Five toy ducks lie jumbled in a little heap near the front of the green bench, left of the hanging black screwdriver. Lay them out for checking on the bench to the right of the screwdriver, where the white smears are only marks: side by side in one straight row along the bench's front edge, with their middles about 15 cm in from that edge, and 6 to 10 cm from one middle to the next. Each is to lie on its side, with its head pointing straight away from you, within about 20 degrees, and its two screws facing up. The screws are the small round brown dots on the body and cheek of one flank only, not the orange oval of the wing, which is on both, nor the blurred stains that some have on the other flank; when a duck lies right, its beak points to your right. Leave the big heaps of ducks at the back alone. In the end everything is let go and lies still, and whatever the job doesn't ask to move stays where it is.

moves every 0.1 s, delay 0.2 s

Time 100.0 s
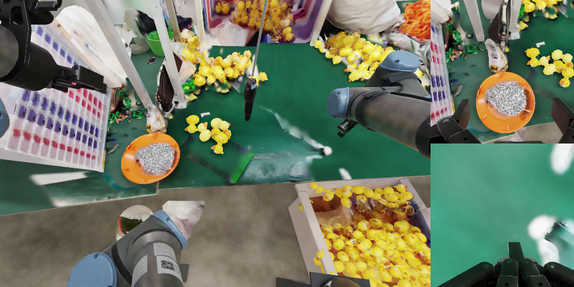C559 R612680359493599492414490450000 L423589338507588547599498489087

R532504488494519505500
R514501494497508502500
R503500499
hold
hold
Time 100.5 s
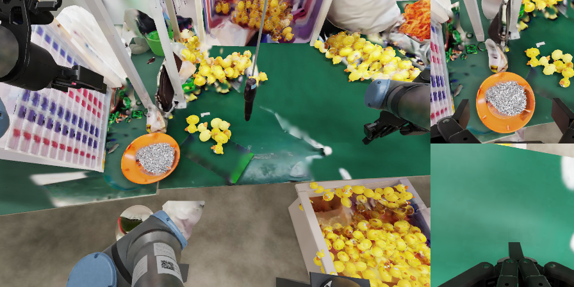C559 R630683354481597486403479486000 L423589338507588547599498489087

hold
L500502502
L500509508498501501500
L502521516496502502500
L506534526493503504500
L512544533492503506500
L521554540492504508500
L532563542492504510500
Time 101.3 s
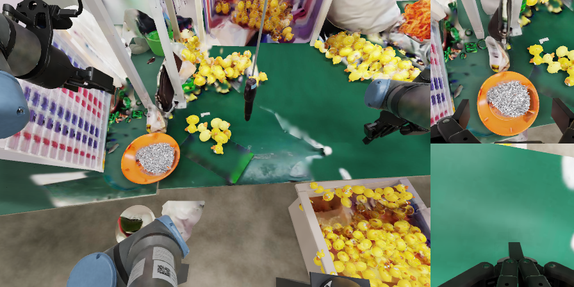C559 R630682354481597486403480486000 L424597345505591542599501487087

L545571542494505511500
L557576538495505513500
L568579530498505514500
L577579520500505515500
L582578507504506514500
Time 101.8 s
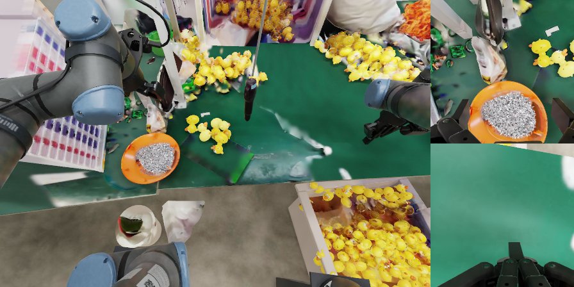C559 R630682354481597486403480486000 L445631365489594532596518478087

L583574495506506513500
L578568484508506512500
L571559477508505510500
L560550473508505508500
L548540473508504506500
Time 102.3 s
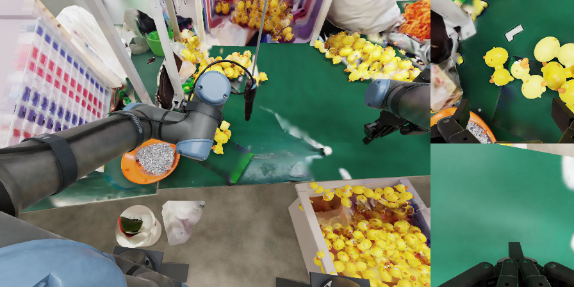C559 R630682354481597486403480486000 L481663364474587542588540473087

L535530476507504504500
L521518484504502502500
L509508492
L502502498
hold
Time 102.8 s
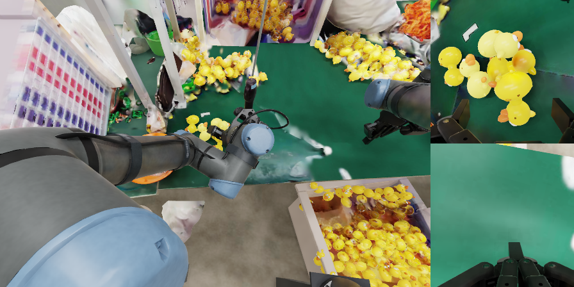C559 R630682354481597486403480486000 L496675356471581551584547473087

hold
hold
L500505503500501500484
L500510506500501500484
L499514509500501499485
L496514509
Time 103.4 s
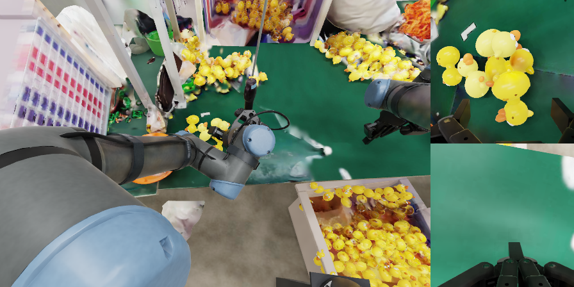C559 R630682354481597486403480486000 L496676356471581551584547472079

L495514510
L494514508
L494513508
L495511508
L496508506
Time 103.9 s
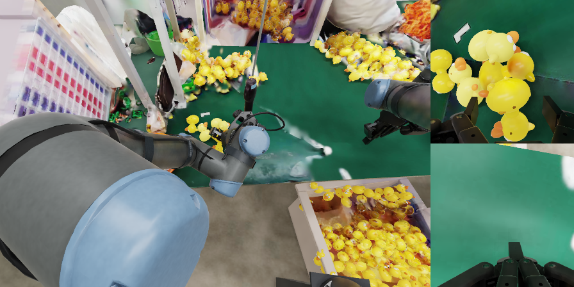C559 R630682354481597486403480486000 L495682360472581551584547472071

L497506505
L497504504
L497504504
L498503503
L498502502500500500460
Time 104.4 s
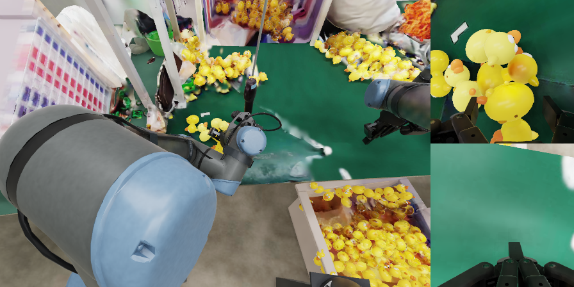C559 R630682354481597486403480486000 L494686362472581551584547472071

L498502502500500500460
L498500502500500500460
L498500501500499500460
L498493501500499500460
L498487501500499500460
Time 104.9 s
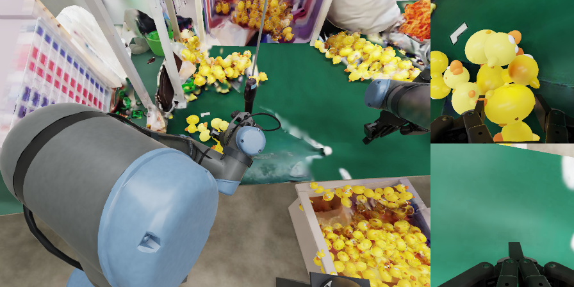C559 R630682354481597486403480486000 L494686362472581551584547471055

L499482501
L499482501
L499483501
L499489501
L499495501
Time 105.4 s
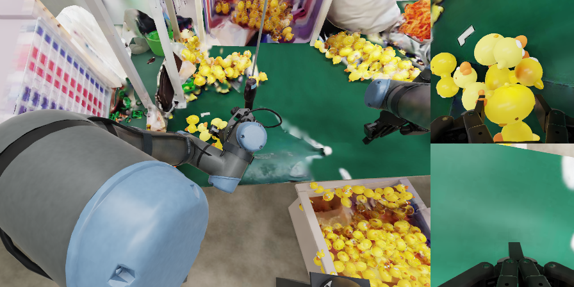C559 R630682354481597486403480486000 L494680362472581551584547472055

hold
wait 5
L507502499497504501490
L526505494490514503490
L549509487482526506490
L563510479477534507490
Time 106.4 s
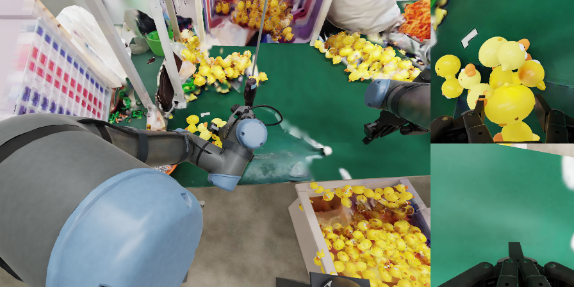C559 R630682354481597486403480486000 L495679362472582550583547468055

L560508475478533506490
L543504479485524504490
L521503488493512502490
L506502496498504501490
L501502498
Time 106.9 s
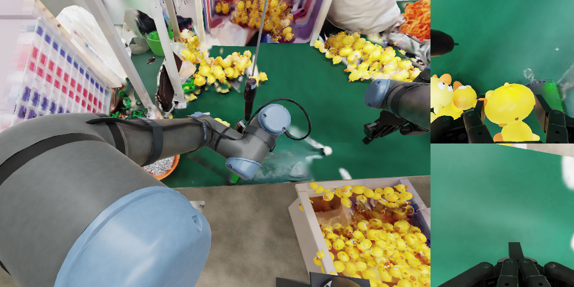C559 R630682354481597486403480486000 L517681355484593534556537426055

L501502498
L501502498
L501502498
L501502498
L501502499
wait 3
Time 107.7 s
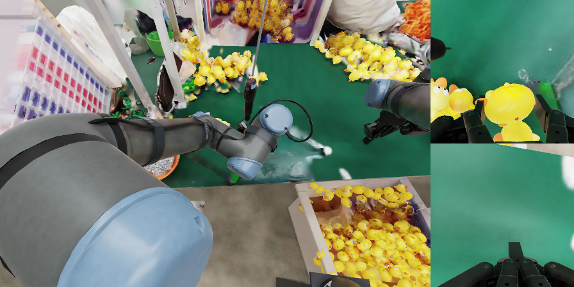C559 R630682354481597486403480486000 L518682355484593533555536424055

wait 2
L502500500499502500490
L503500500498505501490
L504500500497508502490
L505501500497511503490
L506501500496513504490
L508502500495515505490
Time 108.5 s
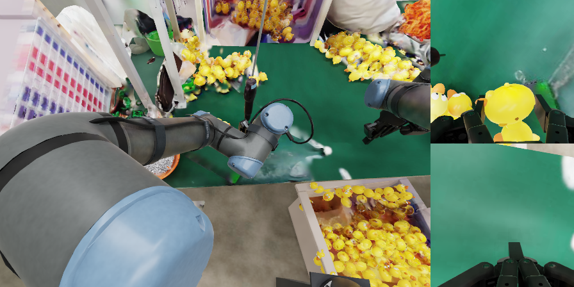C559 R630682354481597486403480486000 L519682355485594532548535420055

L509502501494517505490
L510502500494520505490
L510501500494522505490
L511501500493524505490
L513502500493525505490
